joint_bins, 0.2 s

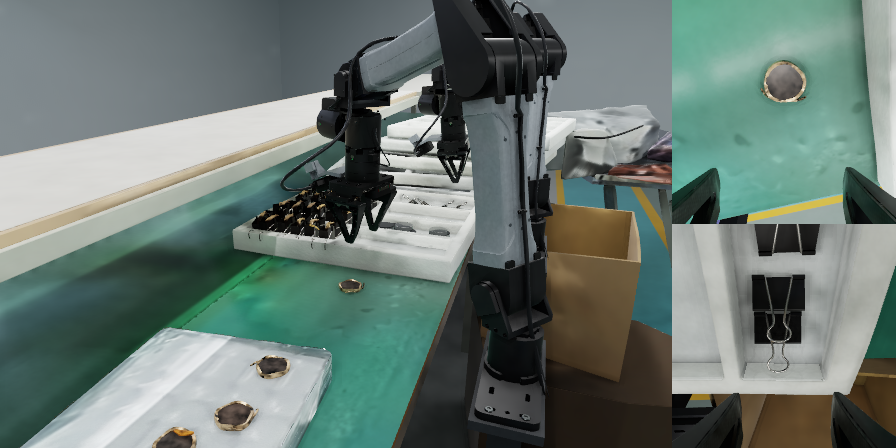R joints -44 93 71 -72 6 -44, 178 -424 118, -13 -3 -99, 1 -100 2, 49. L joints -36 101 81 -69 0 -19, 265 40 120, 1 -1 -100, -28 -96 0, 69. Camera 1 836 411, 34 -88 -32, -93 -36 -1

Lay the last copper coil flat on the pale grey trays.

128 128 128 128 128 128 127 128 138 143 123 127 124 179
